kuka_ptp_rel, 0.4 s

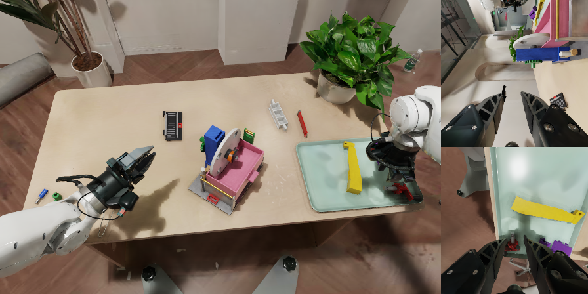R joints 8 -28 -30 -72 5 7 74, 425 -464 108, -9 -16 -98, 99 2 -10, 30. L joints 0 -22 50 -99 19 -4 51, 465 178 201, 71 -70 0, 1 1 -100, 27. Camera 83 16 816, 53 -2 -85, -5 -100 0

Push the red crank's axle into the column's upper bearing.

R: PTP_REL {A1 -1.05, A2 -1.67, A3 -1.73, A4 2.24, A5 -2.75, A6 -1.02, A7 -0.35}
R: GRIP(29.4)
L: GRIP(28.5)
